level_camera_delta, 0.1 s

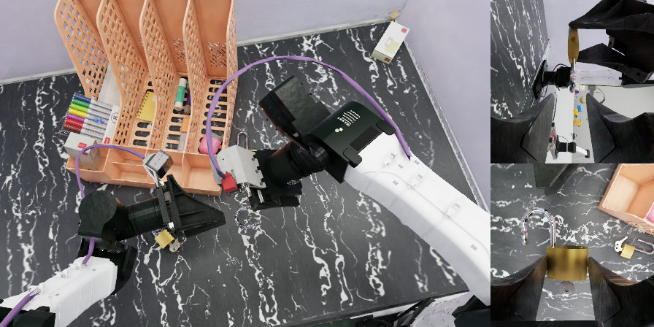R 24 587 158, -59 78 -19, -28 2 96, 48. L -55 599 119, 95 5 30, 4 -100 3, 36. Camera 753, -1 94 34, 100 1 0

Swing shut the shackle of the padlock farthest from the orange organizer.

R500500499500500499454 L501499500500500500499
